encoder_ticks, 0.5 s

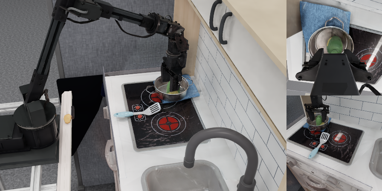R joints 20 27 0 1 65 4, 353 123 55, -3 -2 -100, 26 -97 1, 46. Camera 163 -656 645, 11 77 -63, 99 -14 0
2270,2350,2048,2063,2788,2088,46

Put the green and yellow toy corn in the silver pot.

2266,2261,2036,2063,2868,2086,47
